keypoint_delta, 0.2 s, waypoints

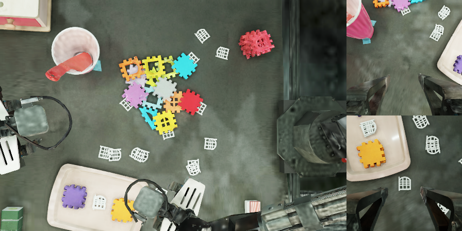R 83 773 -161, -27 95 13, 45 1 89, 51. L -201 736 7, 37 92 11, 30 -1 -95, 51. Camera 840, 13 99 4, 99 -13 0

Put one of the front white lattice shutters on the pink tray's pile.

R501503500501500500501500500 L500500500500500501500500500
